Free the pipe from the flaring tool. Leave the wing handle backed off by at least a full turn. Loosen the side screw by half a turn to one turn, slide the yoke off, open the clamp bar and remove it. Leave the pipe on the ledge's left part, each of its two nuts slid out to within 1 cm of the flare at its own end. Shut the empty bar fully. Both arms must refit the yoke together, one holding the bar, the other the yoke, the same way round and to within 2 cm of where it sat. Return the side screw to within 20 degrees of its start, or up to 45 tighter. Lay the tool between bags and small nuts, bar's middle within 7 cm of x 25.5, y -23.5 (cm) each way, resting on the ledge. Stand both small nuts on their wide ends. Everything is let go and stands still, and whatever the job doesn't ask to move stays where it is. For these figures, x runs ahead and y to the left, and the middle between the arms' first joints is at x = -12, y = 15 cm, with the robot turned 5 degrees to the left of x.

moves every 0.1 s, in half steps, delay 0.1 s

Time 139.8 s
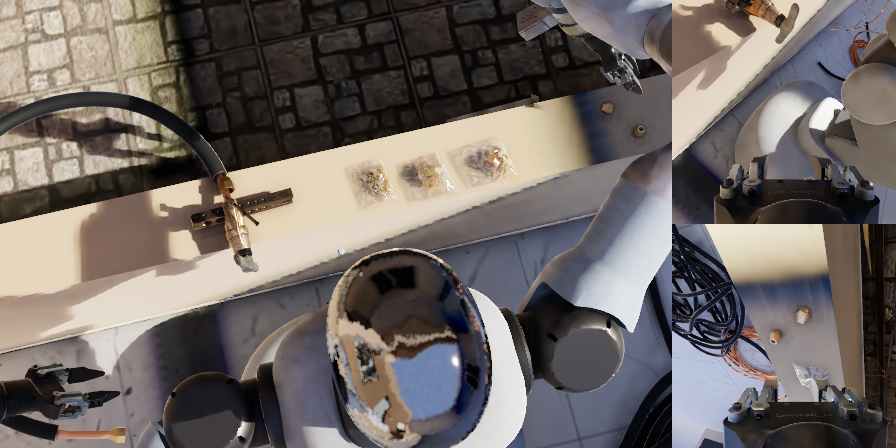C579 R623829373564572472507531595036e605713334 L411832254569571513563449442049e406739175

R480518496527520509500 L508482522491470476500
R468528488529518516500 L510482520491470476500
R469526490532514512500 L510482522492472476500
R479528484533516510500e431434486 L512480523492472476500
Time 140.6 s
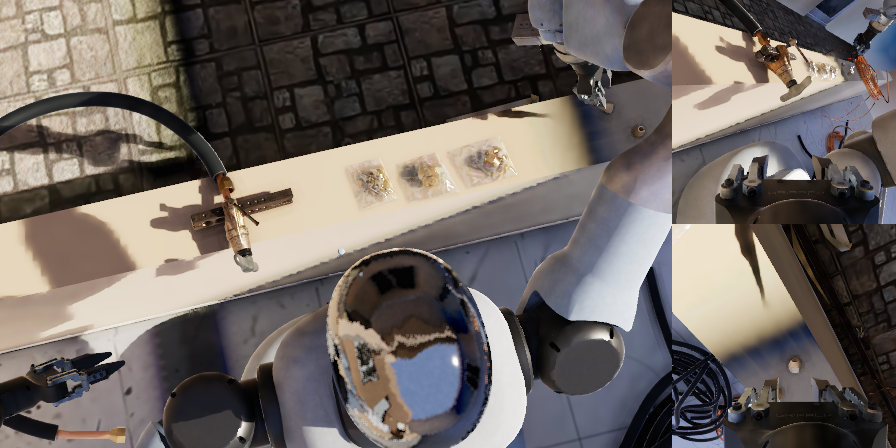C579 R612839370546588487527500596036e591697332 L415824263579549537560424473049e406740175

R506496501 L513484517492474478500
R506500499 L512486513494478480500
Re458494506 L510488512495482485500
Re439490508 L506494509498490491500e500488502
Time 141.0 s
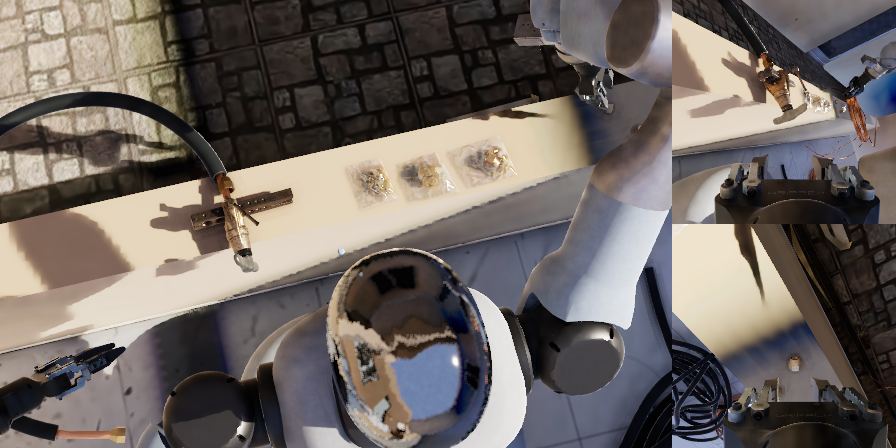C579 R612839370546588487527500596036e585696332 L416820267578540548552416486049e408738174

R506496503 L507494507499492494500e497486504
L507494505498492491500
Re448496506 L507492507496490491500
Re440496506 L507494507496490491500
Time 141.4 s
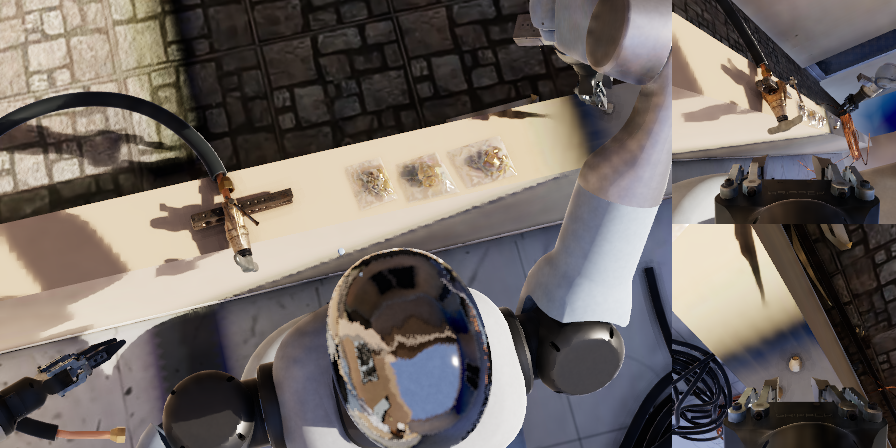C579 R612839370546588487527500596036e580695333 L417819269576537553548413491049e408736174

R504498503 L506492509498490491500
L507496507499492494500
L506498503e497492504
Re473498503 Le495490505
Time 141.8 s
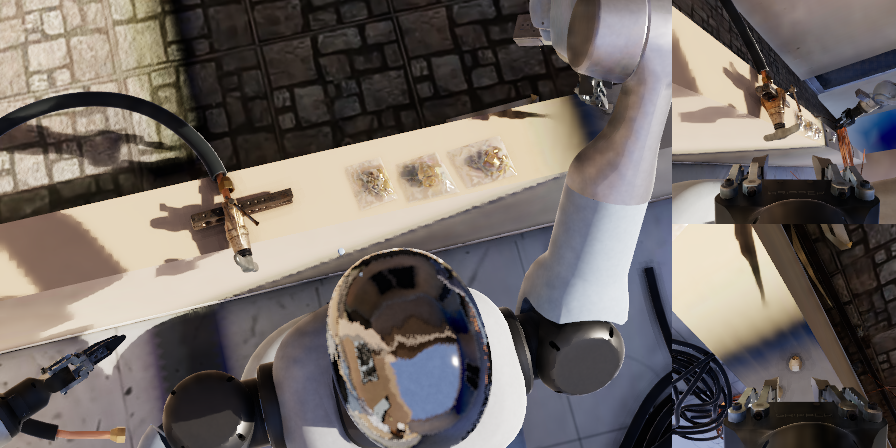C579 R613839370547588487527500596036e574694334 L418817270575534557544410495049e410736173

Re477498502
hold
hold
hold
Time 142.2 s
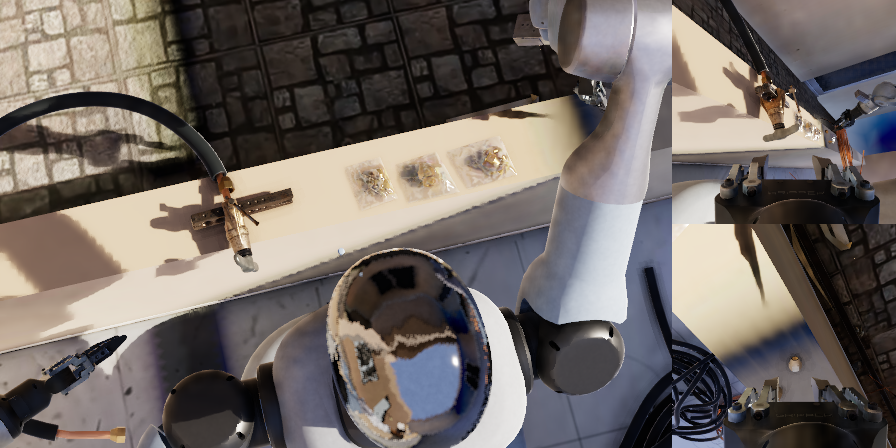C579 R613839370547588487527500596036e572694334 L418818270575534558544410496049e410735173

hold
hold
hold
hold
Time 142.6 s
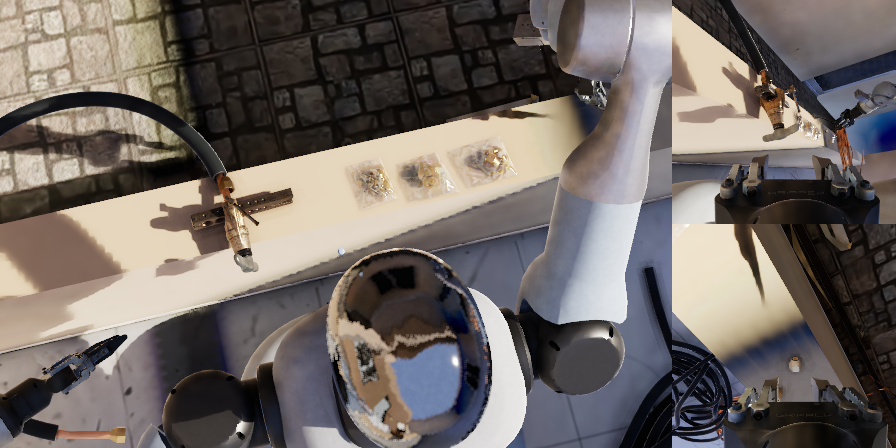C579 R613839370546588487527500596036e572695334 L418818270575534557544410496049e410735173

hold
R506518499500498500500
R510532500500494500500
R509528496
R507522497500496500500
R506522499
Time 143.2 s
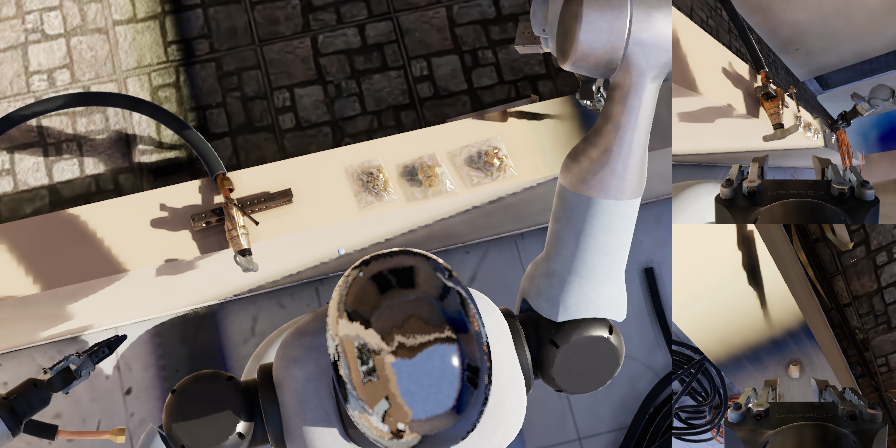C579 R614843370547588489524499597036e572697336 L418818270575534557544410495049e409735173

R505524497500496500500
R502520498e490512508
R498512498e487508506
R505508497
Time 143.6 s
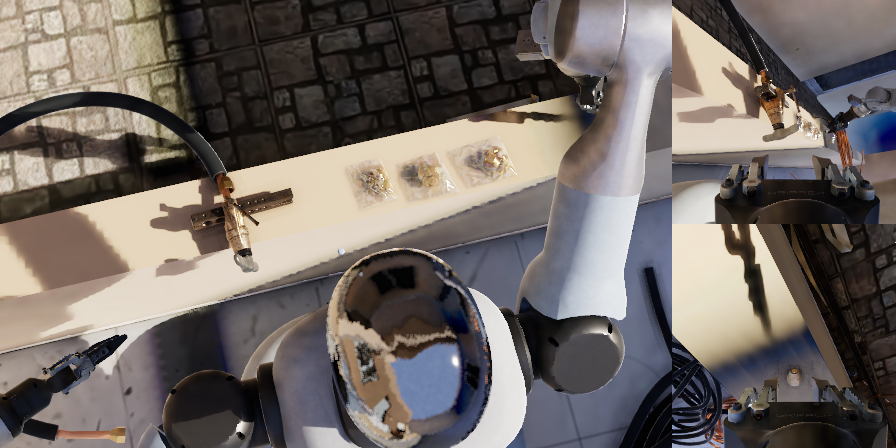C579 R615847370547588490522499598036e572700338 L418818270575534557544410496049e409735173

R506510499
R507514497
R506514499
R502508498
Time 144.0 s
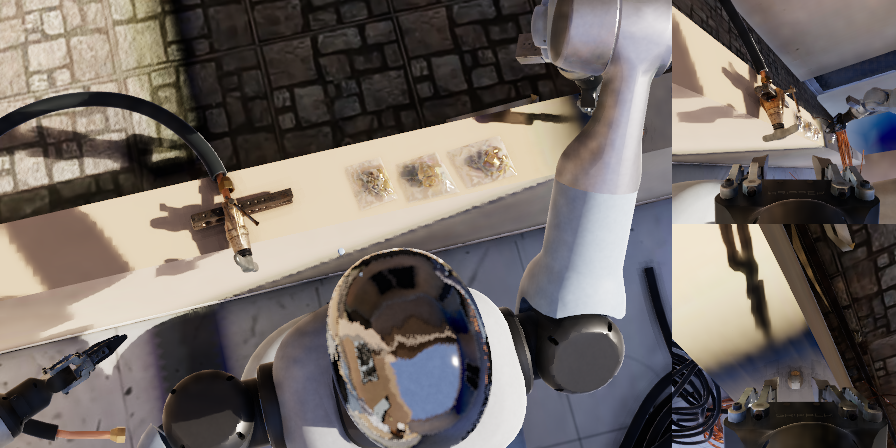C579 R616849370547588490522499598036e572701339 L418818270575534557544410496049e409735173

hold
hold
hold
R500500502500500502472
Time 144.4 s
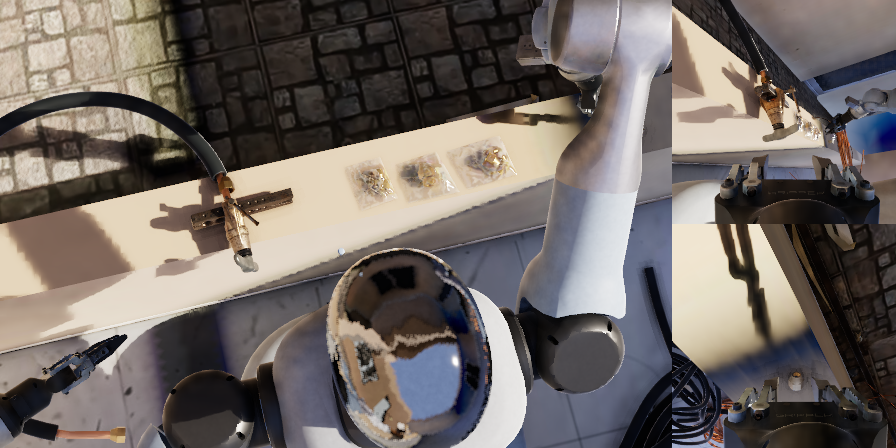C579 R617850369547587490522499598036e572702339 L418818270575534557544410496049e409735173

R500500502500500502472
R502500502500500500480
R500500500500500500492
R500500500500500500493
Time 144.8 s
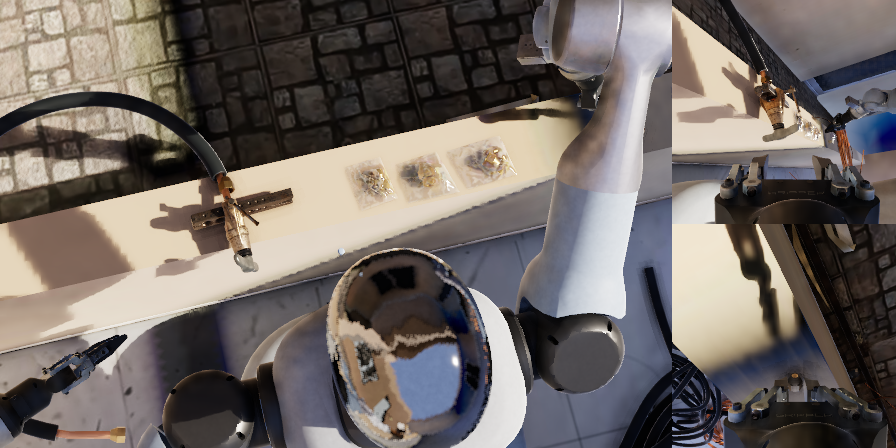C579 R616850370547588490522499598017e572702339 L418818270575534557544410496049e409735173

R500500500500500500493
R500486500502500502490
R500472500503502507490
R500472500508506520490
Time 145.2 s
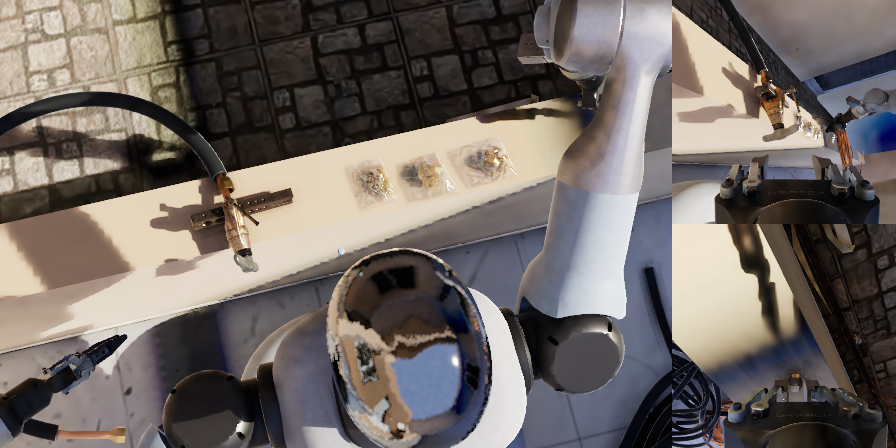C579 R616849370546588491522499598017e574700338 L418818270575534557544410496049e409735173

R500480500514508531490
R504486499516510534490
R502488500516510534490
R504492503516510534490
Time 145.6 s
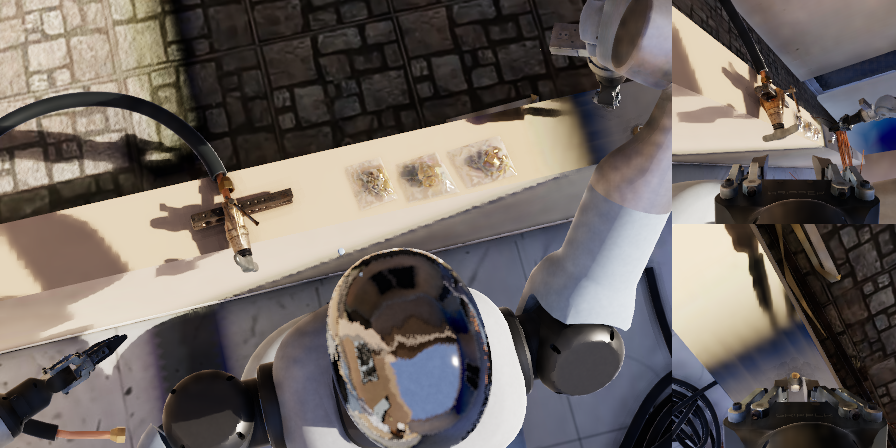C579 R616845370526597497528495596017e588693329 L418818270575534557544410496049e409735173

R506494503517510536490
R506496503517510536490e599502440
R506498503516510534490
R505498507516510534490
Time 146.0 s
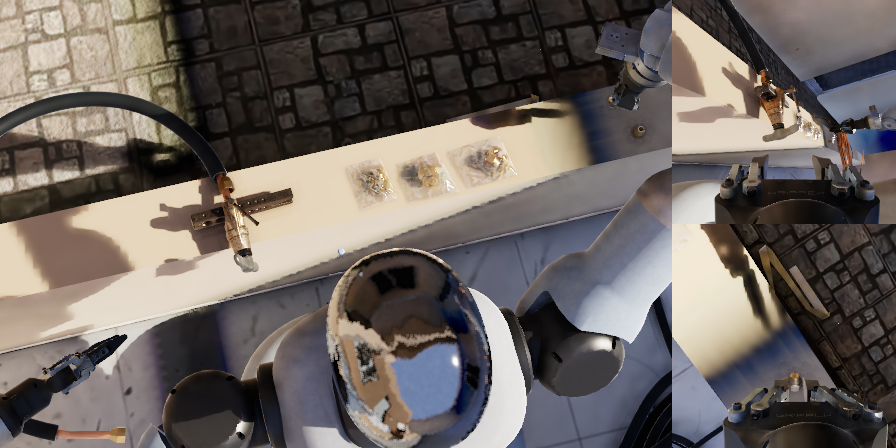C579 R616844371501600508536492593017e606692318 L418818270575534557544410496049e409735173

R506496509516510534490
R511498508516512534490
R511498508518510534490e578538444
R509498508518510534490e574546445
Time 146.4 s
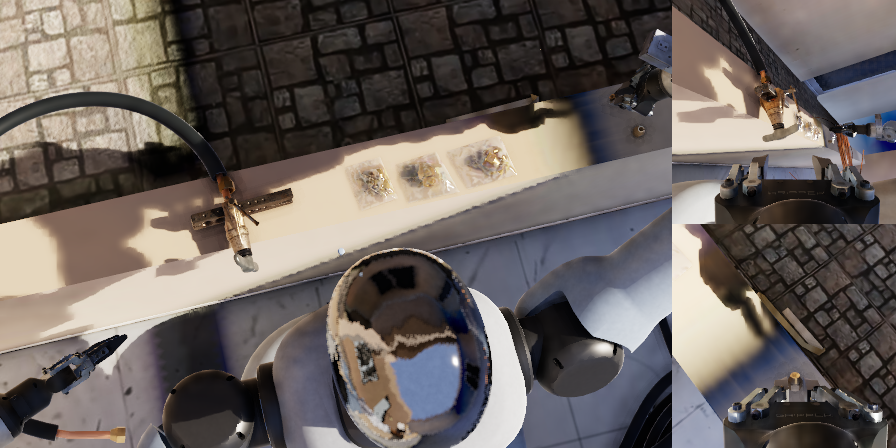C579 R617844372477595520544492590017e622697308 L418818270575534557544410496049e409735173

R509498508515510536490
R508500510516510534490
R513502509518512534490
R507504505518512534490
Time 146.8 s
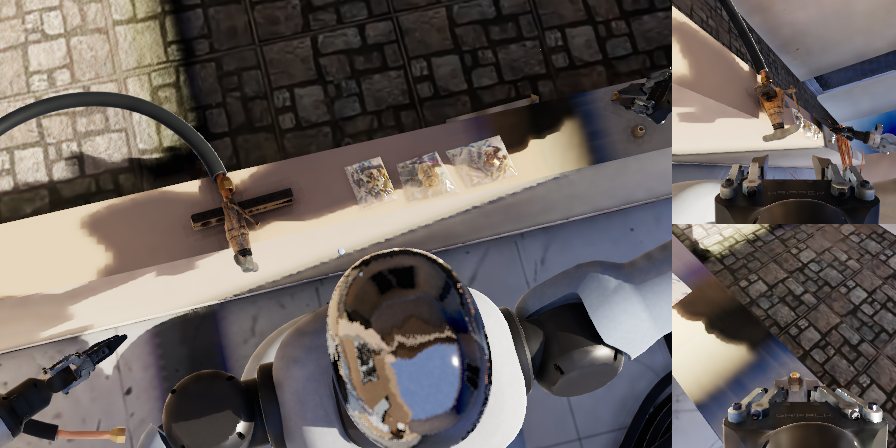C579 R617844374456584532551494586017e635708299 L418818270575534557544410496049e409735173

R509508506516510534490
R507508505516510534490
R509510506516510534490
R507508504509506518490e526554472
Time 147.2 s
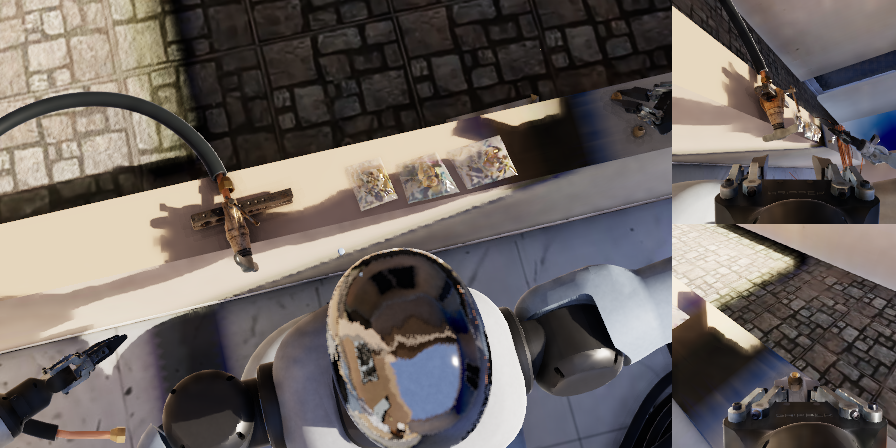C579 R617845374439566545558499581017e643721293 L418818270575534557544410496049e409735173

R509504504503504505490e511520484
R502492509
hold
hold
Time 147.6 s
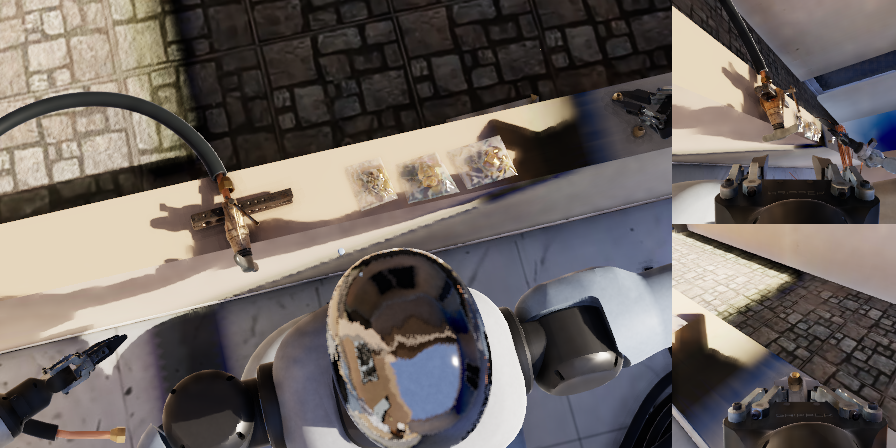C579 R618846374437561548560500580017e646727289 L418818270575534557544410496049e409735173

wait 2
R500506500
R500512500
R500512500
R502510502
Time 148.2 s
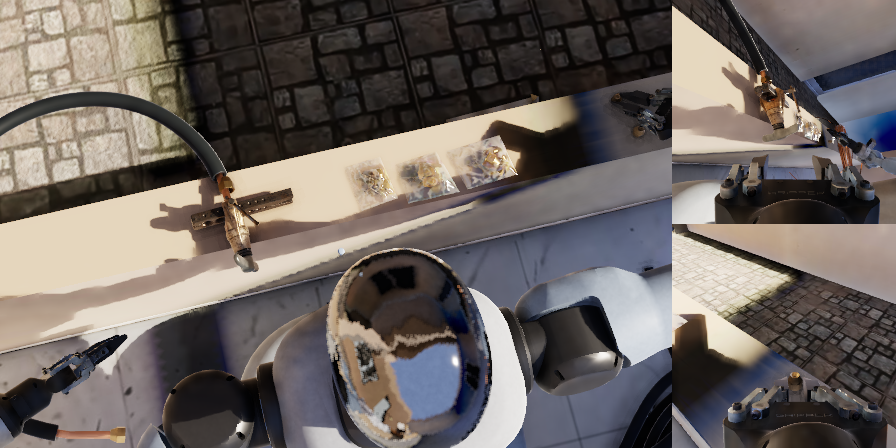C579 R618847374437561548560500580017e647728289 L418818270575534557544410496049e409735173

R502510502
R502510502
R502510502e507516487
R502510500e507516487
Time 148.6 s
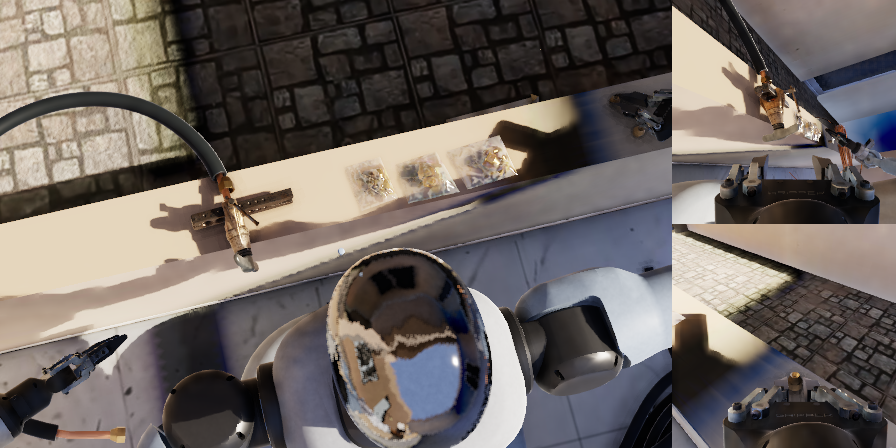C579 R618849375437561548560500580017e647730289 L418818270575534557544410496049e409735173

R500500500
R500500500
hold
hold
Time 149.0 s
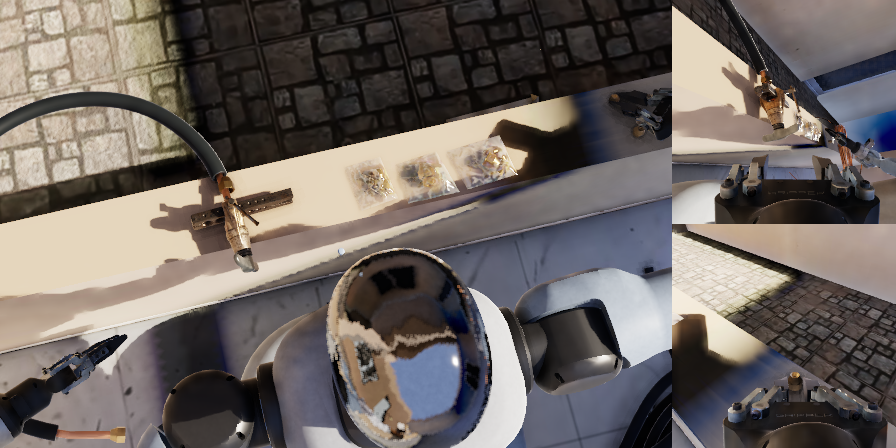C579 R618849375437561548560500580017e648731287 L418818270575534557544410496049e409735173

hold
R500502500500500500521
R500502500500500500521
R500500500500500500517
